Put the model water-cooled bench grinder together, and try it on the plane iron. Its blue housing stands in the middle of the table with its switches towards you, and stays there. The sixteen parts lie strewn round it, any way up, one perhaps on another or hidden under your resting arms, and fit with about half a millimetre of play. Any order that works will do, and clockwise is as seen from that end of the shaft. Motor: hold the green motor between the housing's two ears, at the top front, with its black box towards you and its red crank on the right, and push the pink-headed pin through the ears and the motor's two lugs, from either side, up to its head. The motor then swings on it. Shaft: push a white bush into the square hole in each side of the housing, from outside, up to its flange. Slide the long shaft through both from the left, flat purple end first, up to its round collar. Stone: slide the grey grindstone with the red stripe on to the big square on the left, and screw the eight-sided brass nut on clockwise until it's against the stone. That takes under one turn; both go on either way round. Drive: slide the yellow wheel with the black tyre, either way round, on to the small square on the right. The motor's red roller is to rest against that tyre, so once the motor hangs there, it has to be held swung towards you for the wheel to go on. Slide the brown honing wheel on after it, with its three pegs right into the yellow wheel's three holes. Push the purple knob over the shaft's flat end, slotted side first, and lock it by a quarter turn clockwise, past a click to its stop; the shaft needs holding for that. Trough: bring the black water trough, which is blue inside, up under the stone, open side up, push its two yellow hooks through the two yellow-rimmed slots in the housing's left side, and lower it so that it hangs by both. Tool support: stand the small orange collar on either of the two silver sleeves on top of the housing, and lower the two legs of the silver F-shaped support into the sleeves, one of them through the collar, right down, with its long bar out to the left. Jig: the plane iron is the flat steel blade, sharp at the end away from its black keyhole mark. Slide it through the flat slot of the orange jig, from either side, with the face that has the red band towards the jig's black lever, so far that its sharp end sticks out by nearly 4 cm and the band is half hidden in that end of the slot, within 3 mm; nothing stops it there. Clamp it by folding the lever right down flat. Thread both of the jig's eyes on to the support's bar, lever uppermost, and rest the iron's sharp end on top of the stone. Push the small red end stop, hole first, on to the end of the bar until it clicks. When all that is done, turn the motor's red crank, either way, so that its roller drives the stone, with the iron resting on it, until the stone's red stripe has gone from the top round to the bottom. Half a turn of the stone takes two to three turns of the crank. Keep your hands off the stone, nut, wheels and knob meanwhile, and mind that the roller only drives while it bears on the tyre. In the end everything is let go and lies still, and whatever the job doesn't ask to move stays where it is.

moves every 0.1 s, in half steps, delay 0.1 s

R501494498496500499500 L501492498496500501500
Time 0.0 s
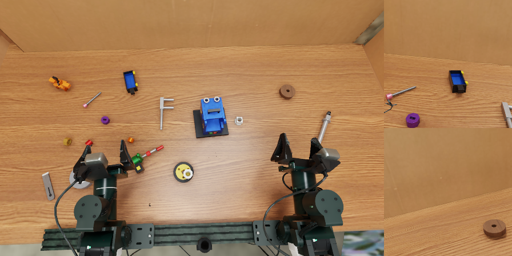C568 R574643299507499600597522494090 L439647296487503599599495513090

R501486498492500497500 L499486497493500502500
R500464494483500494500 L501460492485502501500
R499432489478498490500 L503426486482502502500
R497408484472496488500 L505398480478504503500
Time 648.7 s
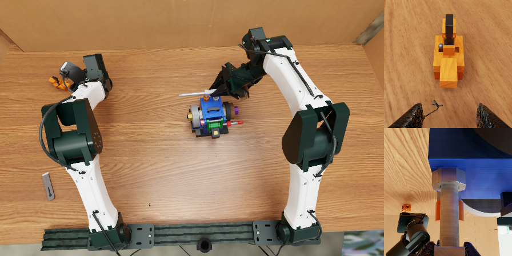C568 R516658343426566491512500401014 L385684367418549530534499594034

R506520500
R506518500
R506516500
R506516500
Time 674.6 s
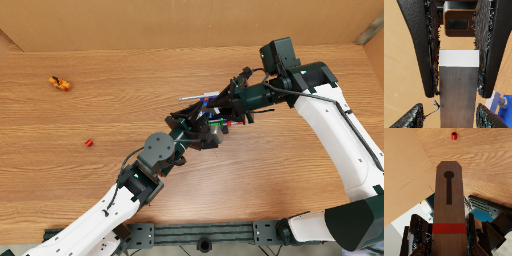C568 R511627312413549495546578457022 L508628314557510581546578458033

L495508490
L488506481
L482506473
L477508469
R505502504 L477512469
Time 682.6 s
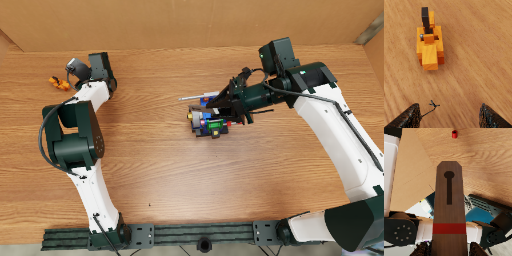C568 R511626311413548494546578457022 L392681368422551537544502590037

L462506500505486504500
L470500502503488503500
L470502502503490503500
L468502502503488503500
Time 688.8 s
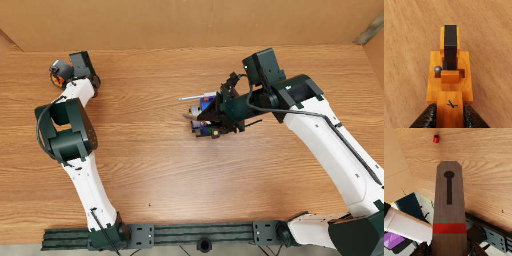C568 R505633306420560496560577478022 L377686371423555532541504591016

R497526478550490464490 L603406527496558488490
R504518489537496473490 L580428519496544492490
R507516492538496475490 L580434513496544492490
R505514491543496474490 L588434507496548492490
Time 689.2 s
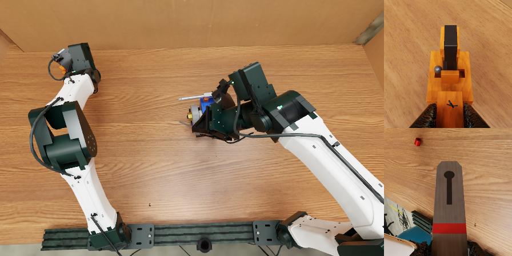C568 R503636301428570503569572497022 L387677374434560545559504581016

R505508491535496478490 L576438505498540493490
R507504492539496478490 L585424506502544494490
R508504496544496477490 L591422500500548494490
R506504494537498479490 L580432496500542494490
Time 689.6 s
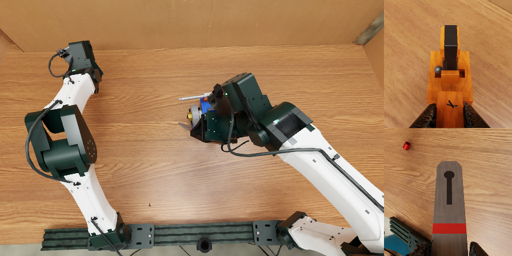C568 R502639299435575512576564513022 L397673373446566553573505568016

R510500497539498479490 L587428498504544495490
R510500497543500479490 L594430490502548494490
R511498498538500481490 L584438489502542494490
R513492498543500481490 L589432488504546495490
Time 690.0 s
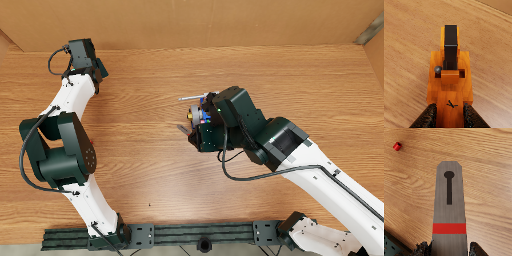C568 R501640297439577520579556525022 L405669372457568559583505556016

R515490501547502480490 L595430482504550495490
R515492501540502482490 L585438481504544495490
R516488501542504483490 L592434479506546496490
R518486504546504482490 L596434472506548496490
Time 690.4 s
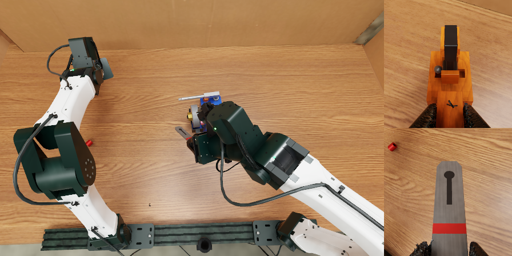C568 R500640294442576530580546538022 L415663370470571564592503539016

R516486501541504485490 L588442473506544496490
R520480503543506485490 L591436470508548494490
R520476503548508485490 L595438463508550494490
R520478503542508487490 L587444462508546496490
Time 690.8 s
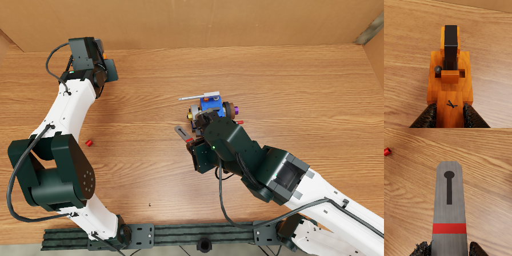C568 R500639292446572543581533548022 L425658366485571568598501521016

R526474505544510488490 L592440460510548495490
R528472503547512487490 L596440455508550494490
R527472503542512487490 L587446456508546494490
R527468507542514489490 L590442453511548493490
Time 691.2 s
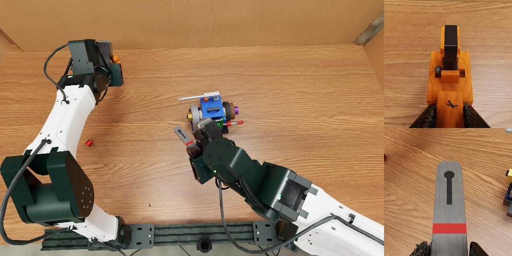C568 R500637290447565555581520555022 L435653361499571570600499502016

R527468514543516492490 L593444445511550493490
R526472511539514492490 L588448448510546495490
R524474517532514492490 L591446445513548494490
R521476520525514494490 L592448436513550494490
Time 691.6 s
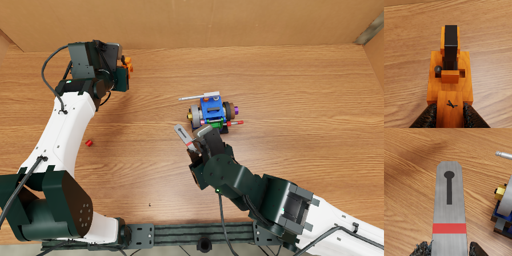C568 R500634289449557565582508557022 L445648355513570570599497484016

R517478518522514497490 L583452438513546494490
R517484518516512497490 L583448436515548493490
R516490520512512496490 L585450430515550493490
R514490520510512497490 L582456433513546492490
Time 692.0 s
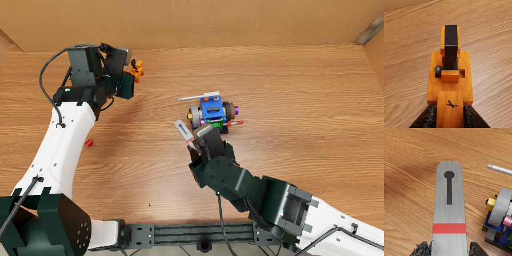C568 R501632291451553569583503556022 L454644347527568568594496467016

R513490517509512499490 L584454429516548491490
R514490515509512499490 L584454421516550491490
R516490516509512499490 L577458423516546491490
R516490516509514499490 L578454421518548489490
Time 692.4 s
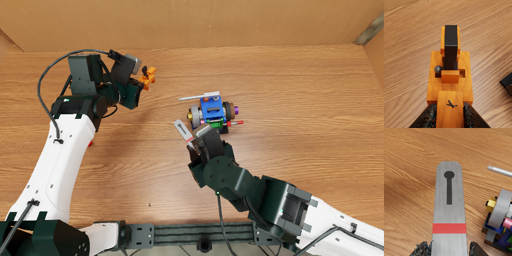C568 R500632291450553569582502557022 L462640339541564565587495450016

R516492516507514498490 L577456417517548489490
R514494513506512500490 L572462419516546491490
R509494510504508499490 L571460417518546489490
R507496504 L565464416518546489490
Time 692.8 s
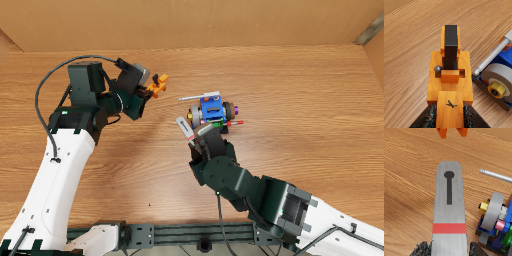C568 R501631292453551572584500554022 L470636330554560560577496436016

R504500501 L562466418517544489490
L552470433514536490490
L546474440512532489490
L541478442511530491490
